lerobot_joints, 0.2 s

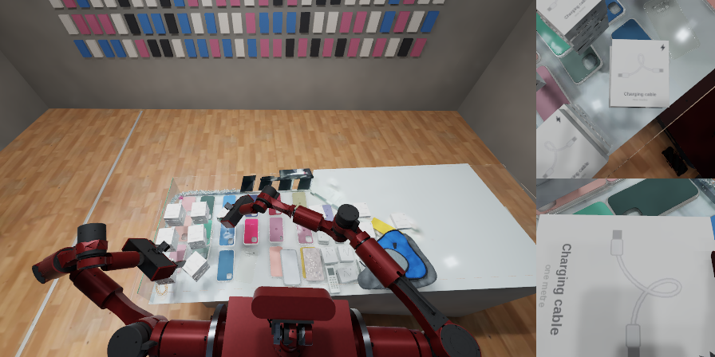R joints -3 121 0 -33 86 45 2, 532 272 44, 33 62 -71, 88 -47 0, 76. L joints -18 30 -42 -128 64 -104 137, 251 399 207, 42 -29 -86, -57 -82 0, 91. Camera -65 34 1017, 65 3 -76, 3 -100 -2
{"right_j1.pos": -2.6, "right_j2.pos": 120.6, "right_j3.pos": -0.2, "right_j4.pos": -33.0, "right_j5.pos": 86.1, "right_j6.pos": 44.5, "right_j7.pos": 2.4, "right_grip.pos": 83, "left_j1.pos": -17.9, "left_j2.pos": 30.3, "left_j3.pos": -42.5, "left_j4.pos": -127.8, "left_j5.pos": 64.3, "left_j6.pos": -104.0, "left_j7.pos": 136.7, "left_grip.pos": 99}

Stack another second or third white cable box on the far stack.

{"right_j1.pos": -2.9, "right_j2.pos": 120.8, "right_j3.pos": -0.5, "right_j4.pos": -32.8, "right_j5.pos": 85.9, "right_j6.pos": 44.4, "right_j7.pos": 2.4, "right_grip.pos": 69, "left_j1.pos": -17.9, "left_j2.pos": 30.3, "left_j3.pos": -42.5, "left_j4.pos": -127.8, "left_j5.pos": 64.3, "left_j6.pos": -104.0, "left_j7.pos": 136.7, "left_grip.pos": 99}
